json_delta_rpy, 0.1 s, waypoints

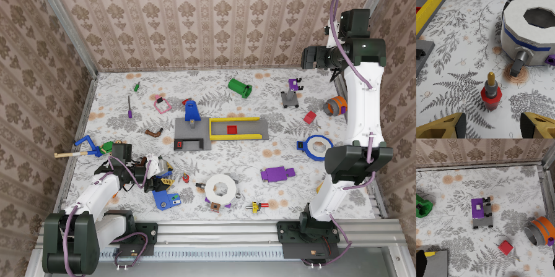R 451 -341 343, 66 -5 -75, -7 -100 1, 93. L 179 159 87, 18 -85 -50, -98 -20 -1, 41. Camera -158 1 948, 49 3 -87, 0 -100 -3

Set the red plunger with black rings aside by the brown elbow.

{"right": {"position": {"x": 0.7, "y": 0.4, "z": -0.2}, "rotation": {"roll": 0.5, "pitch": -0.2, "yaw": 0.4}}, "left": {"position": {"x": -0.4, "y": -6.8, "z": -5.6}, "rotation": {"roll": 0.4, "pitch": 1.1, "yaw": 0.5}, "grip": 0.42}}
